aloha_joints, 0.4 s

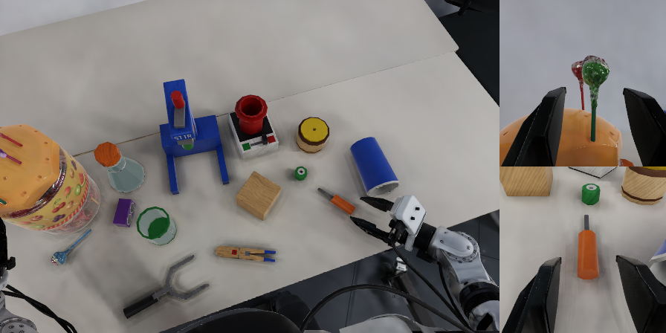R joints 23 -61 3 19 58 -34 53, 187 -290 36, 76 54 -35, 58 -81 0, 40. L joints -29 28 41 19 -45 -4 -67, 327 283 242, 66 -42 62, -55 -84 0, 42. Camera 90 -20 680, 37 -14 -92, -35 -94 0
[-0.505, 0.497, 0.718, 0.327, -0.785, -0.065, -1.167, 0.51, 0.408, -1.071, 0.048, 0.338, 1.016, -0.588, 0.920, 0.50]

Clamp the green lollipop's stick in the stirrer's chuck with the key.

[-0.499, 0.500, 0.708, 0.324, -0.789, -0.066, -1.167, 0.52, 0.433, -1.048, 0.050, 0.381, 1.010, -0.613, 0.930, 0.50]
